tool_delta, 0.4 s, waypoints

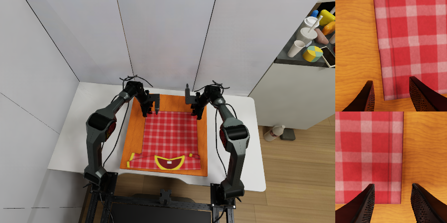R 165 952 507, -28 96 3, 3 -2 100, 39. L -81 954 517, 27 96 -1, -3 -1 -100, 39. Camera 1090, 2 88 47, 100 -2 0

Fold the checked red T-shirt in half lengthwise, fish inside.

R492508527504499501501 L492498527499500500499
